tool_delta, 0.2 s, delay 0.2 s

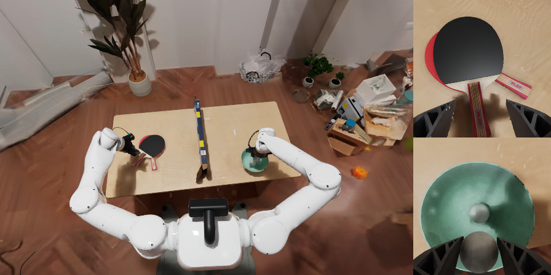R 301 1159 531, 3 99 12, 100 -2 -9, 38. L -394 1150 575, 30 92 27, 71 -3 -71, 51. Camera 1301, 1 87 50, 100 -1 0

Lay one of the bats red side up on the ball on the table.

R505487500503503491493 L494496527502501492495
